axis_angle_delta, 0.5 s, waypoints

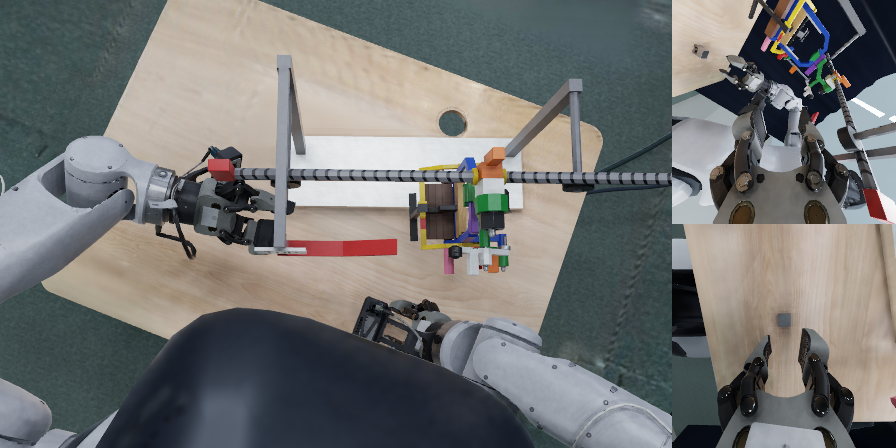R 232 -74 60, 2 49 -87, 100 0 2, 39. L 298 128 220, 18 -97 -15, 66 1 75, 43. Camera 193 9 1092, 15 6 -99, 37 -93 0

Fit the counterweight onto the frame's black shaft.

right position: -0.1 0.7 -1.0; rotation: 0.05 0.93 0.35 0.7; gripper: 3.9
left position: 0.1 0.1 0.1; rotation: 0.69 -0.73 -0.01 0.3; gripper: 4.4
